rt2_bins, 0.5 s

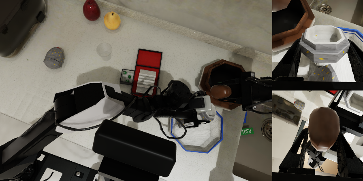R 384 -192 236, -9 75 -65, -89 -36 -29, 40. L 340 -188 140, 31 -84 -44, -94 -35 2, 64. Camera 156 0 781, 27 8 -96, 32 -95 1

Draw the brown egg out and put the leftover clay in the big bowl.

0 143 153 115 195 102 142 163 116 108 108 187 145 138 129
